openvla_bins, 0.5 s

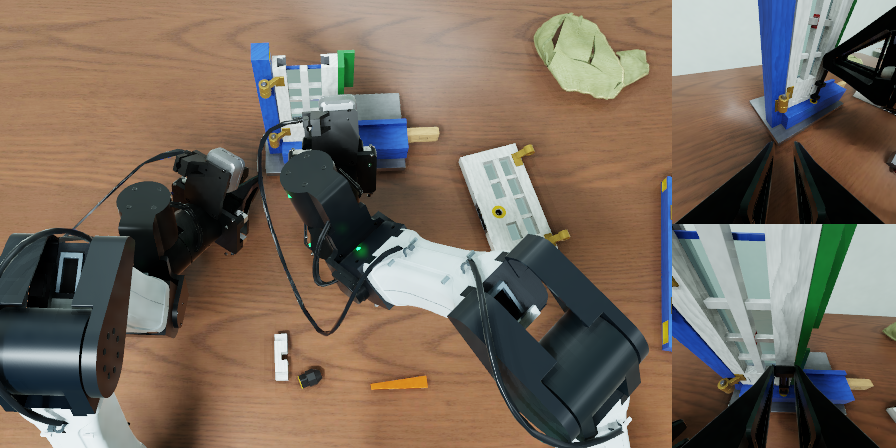R -7 -124 877, -4 -77 64, 100 -5 1, 19. L -115 -57 910, 55 -59 59, 83 49 -27, 19. Camera 901, 0 -34 -94

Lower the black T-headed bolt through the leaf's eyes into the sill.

129 130 134 128 128 128 0 128 128 128 128 128 128 54
